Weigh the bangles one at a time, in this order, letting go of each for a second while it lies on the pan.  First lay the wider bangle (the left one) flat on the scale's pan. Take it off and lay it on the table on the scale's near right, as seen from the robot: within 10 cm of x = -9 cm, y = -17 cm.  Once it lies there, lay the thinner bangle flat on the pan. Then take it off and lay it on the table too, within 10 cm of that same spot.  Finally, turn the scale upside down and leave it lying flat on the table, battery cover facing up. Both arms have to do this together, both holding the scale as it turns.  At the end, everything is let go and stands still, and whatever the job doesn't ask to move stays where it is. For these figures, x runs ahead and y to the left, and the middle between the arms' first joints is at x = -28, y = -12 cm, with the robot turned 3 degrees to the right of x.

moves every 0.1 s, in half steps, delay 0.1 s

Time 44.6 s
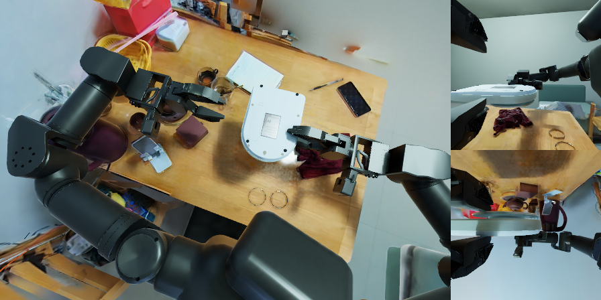C577 R537627297405505532495400501042e636609208 L499608306596500472500600500082e398600269

R448566499488516475490
R445560496488514475490
R448556496488514475490e498496507
R449556498488514475490
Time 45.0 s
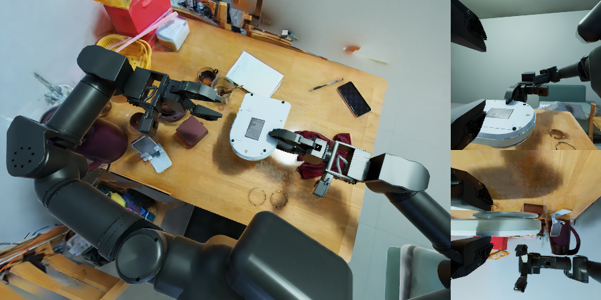C577 R528641298413525542478403512042e636610207 L499608306596500472500600500083e398600269

R461554496492508483490
R472552493498504491490
R490554498
R497550497
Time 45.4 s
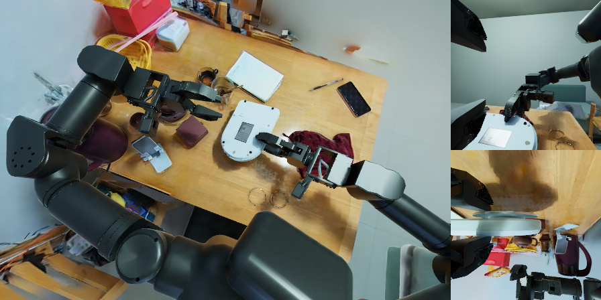C577 R522651298417534545470406516042e635612210 L499608306596500472500600500083e398600269

R500538500
R504530502
R501518501
R501514501
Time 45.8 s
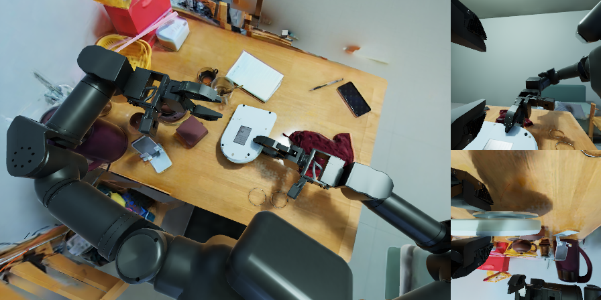C577 R522656297417534545470406516042e634614210 L499608306596500472500600500083e398600269

R501508501
R503506500
R504504502
R504504502
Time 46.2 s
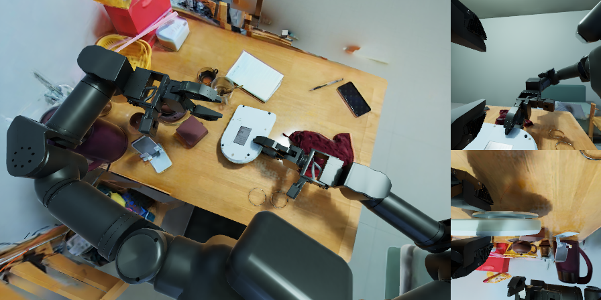C577 R522657297417534545470406516042e634614210 L499608306596500472500600500083e398600269

R504504502
R503502500
R501502501
hold
R499500501499500499514
R494496503500500500509
R488494505500500497517
R486494508499500496512
